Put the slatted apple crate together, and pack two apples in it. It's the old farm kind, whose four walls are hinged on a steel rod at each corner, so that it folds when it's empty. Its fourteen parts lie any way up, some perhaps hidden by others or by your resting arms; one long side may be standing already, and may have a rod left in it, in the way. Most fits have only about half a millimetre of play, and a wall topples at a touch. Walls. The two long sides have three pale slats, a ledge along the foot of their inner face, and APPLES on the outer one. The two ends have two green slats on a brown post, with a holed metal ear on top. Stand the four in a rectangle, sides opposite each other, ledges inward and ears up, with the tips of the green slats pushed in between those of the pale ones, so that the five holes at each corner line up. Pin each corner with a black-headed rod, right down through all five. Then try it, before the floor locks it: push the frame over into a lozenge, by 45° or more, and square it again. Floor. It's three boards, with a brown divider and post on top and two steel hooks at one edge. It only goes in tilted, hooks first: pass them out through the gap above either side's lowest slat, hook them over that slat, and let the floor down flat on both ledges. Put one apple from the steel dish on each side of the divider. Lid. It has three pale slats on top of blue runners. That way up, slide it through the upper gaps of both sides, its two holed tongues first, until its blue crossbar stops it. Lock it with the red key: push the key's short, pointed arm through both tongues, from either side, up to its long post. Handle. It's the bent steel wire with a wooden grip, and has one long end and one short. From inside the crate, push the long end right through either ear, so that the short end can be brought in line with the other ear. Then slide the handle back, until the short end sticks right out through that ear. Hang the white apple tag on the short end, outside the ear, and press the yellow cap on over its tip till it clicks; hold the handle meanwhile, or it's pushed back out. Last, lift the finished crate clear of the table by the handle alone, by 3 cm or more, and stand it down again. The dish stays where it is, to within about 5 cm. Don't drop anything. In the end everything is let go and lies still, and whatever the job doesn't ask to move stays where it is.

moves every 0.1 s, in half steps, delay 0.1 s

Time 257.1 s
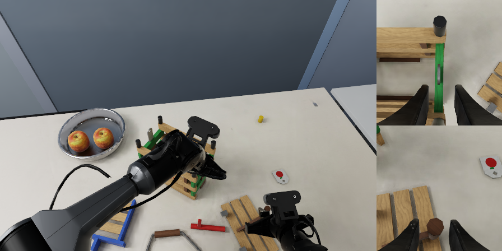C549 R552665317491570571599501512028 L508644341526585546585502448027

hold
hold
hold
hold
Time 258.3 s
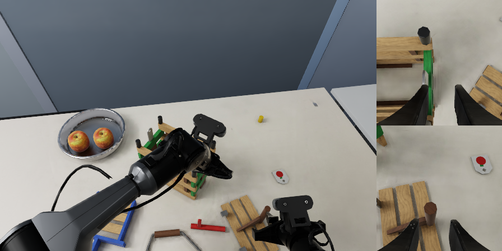C549 R555657311493570571600500510028 L513640339532583545583499444027

R571484496495512487500 L559496461494522501500
R577490493494514485500 L559514459493522505500
R588492490490516483500 L564526455495526509500
R563494491491512487500 L547524463495520507500
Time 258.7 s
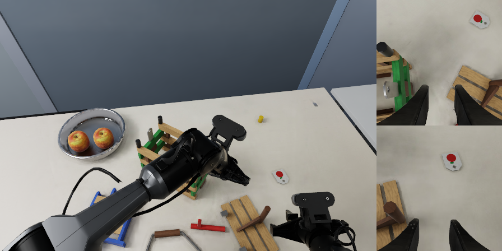C549 R568654311504572570600494501028 L524636333538583541575498434027

R562498485489512489500 L547530463495520509500
R567498480489518489500 L551536460495522511500
R575500475487520486500 L555542456495524511500
R574500470485522486500 L558550450492526513500
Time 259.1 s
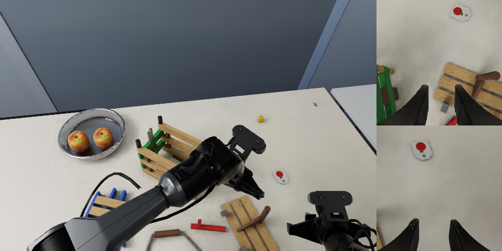C549 R579653308517575564599486491028 L532640327539585536567501425027

R568500470485522488500 L554554450492526513500
R560498473487520490500 L547552455493524511500
R542498481493514493500 L534542466495518509500
R534498486495512495500 L528536471495514507500
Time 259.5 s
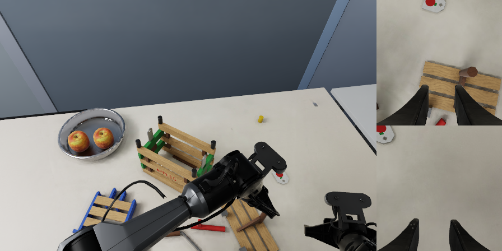C549 R591654303531579553595476479028 L541648319538588528554503416027

R528496487496512496500 L523532474493512505500
R525496489496512496500 L521530478493510505500
R521496490496510496500 L516528480493508505500
R521496494496508496500 L514526482493508505500
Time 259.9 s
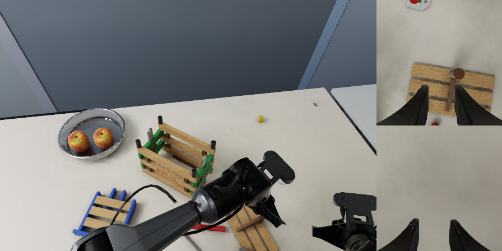C549 R595653301536579549593474473028 L544651317538589526550503414027

R519498496496506496500 L512524483494506503500
R517498496498506496500 L512522485494506503500
R514496498498504496500 L512522483494506503500
R516496498498506496500 L512522485496506504500
